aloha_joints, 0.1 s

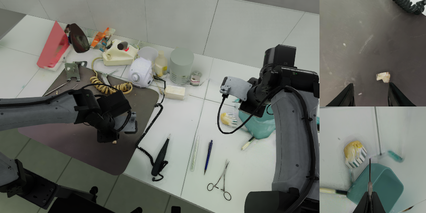R joints 8 125 129 -73 -2 -79, 492 -258 186, 35 9 -93, 94 -5 35, 4. L joints -38 103 70 -51 -1 23, 271 133 52, 9 -5 -99, -87 -50 -6, 36. Camera 101 -119 720, 45 18 -88, 38 -93 0
[-0.663, 1.792, 1.214, -0.888, -0.022, 0.393, 0.36, 0.147, 2.184, 2.251, -1.274, -0.037, -1.382, 0.04]

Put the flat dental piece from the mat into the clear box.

[-0.673, 1.819, 1.195, -0.884, -0.003, 0.402, 0.37, 0.089, 2.241, 2.299, -1.244, 0.060, -1.399, 0.00]
